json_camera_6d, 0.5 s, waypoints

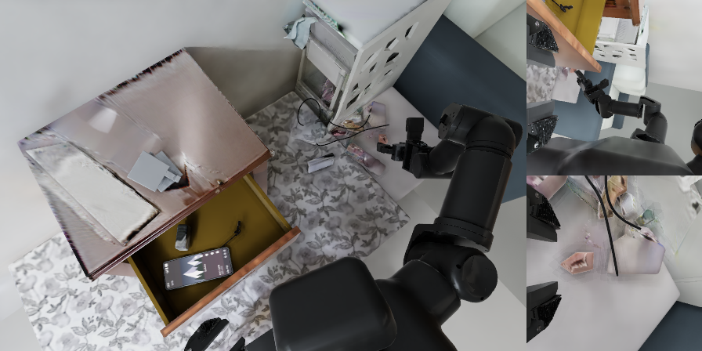R 496 -120 1200, 0 -29 96, 100 0 0, 48. L -65 329 636, 68 -63 37, 73 57 -38, 40. Camera 1167, 0 -33 -94
{"right": {"position": [0.496, -0.120, 1.200], "rotation": [-0.004, -0.958, -0.287, 1.000, -0.004, -0.001], "gripper": 0.048}, "left": {"position": [-0.065, 0.329, 0.636], "rotation": [-0.031, -0.533, -0.846, 0.731, 0.565, -0.383], "gripper": 0.040}}

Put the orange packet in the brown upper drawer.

{"right": {"position": [0.497, -0.149, 1.271], "rotation": [-0.128, -0.948, -0.290, 0.988, -0.148, 0.048], "gripper": 0.048}, "left": {"position": [-0.065, 0.329, 0.636], "rotation": [-0.032, -0.533, -0.846, 0.730, 0.565, -0.384], "gripper": 0.040}}
